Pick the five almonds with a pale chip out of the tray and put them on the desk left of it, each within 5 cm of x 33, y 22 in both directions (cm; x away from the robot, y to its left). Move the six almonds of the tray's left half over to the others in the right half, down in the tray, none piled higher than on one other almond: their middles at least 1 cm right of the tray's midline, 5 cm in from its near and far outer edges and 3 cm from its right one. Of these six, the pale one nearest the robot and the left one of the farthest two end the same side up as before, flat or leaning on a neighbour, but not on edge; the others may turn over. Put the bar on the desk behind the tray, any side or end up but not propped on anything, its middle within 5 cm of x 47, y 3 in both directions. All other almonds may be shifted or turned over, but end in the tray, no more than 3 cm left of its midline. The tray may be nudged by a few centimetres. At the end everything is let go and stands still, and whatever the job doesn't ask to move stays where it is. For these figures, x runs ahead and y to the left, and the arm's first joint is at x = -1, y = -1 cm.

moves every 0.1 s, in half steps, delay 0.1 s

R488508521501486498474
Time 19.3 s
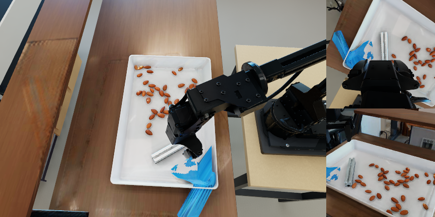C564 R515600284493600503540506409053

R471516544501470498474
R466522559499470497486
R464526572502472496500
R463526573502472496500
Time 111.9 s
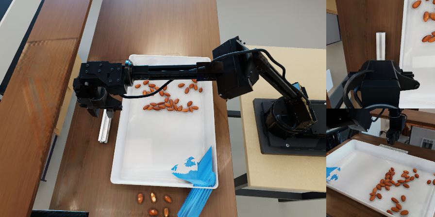C564 R467617305492600500401492510027

R526472497
R505484498
R501494498
R501496498
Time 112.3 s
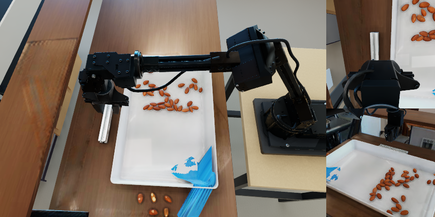C564 R471613305492600500401492510027

R501496498
hold
hold
hold
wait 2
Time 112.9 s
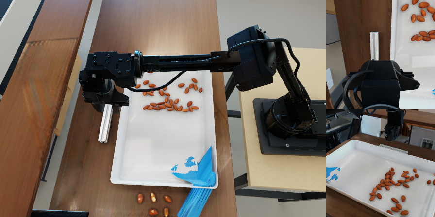C564 R471613305492600500401492510027

hold
hold
hold
hold
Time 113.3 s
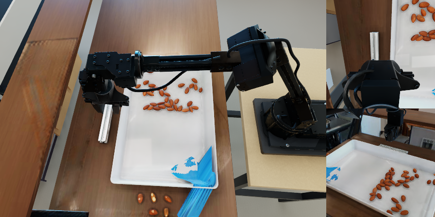C564 R471613305492600500401492510027

hold
hold
hold
hold
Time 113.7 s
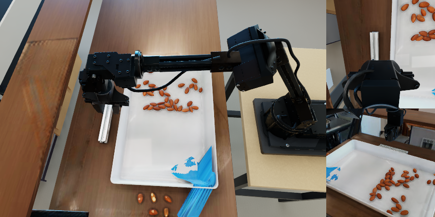C564 R471613305492600500401492510027

hold
hold
hold
hold
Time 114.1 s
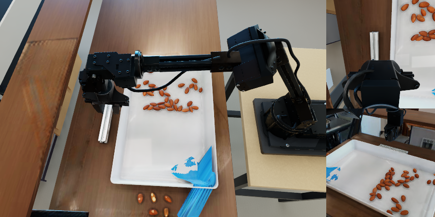C564 R471613305492600500401492510027

done
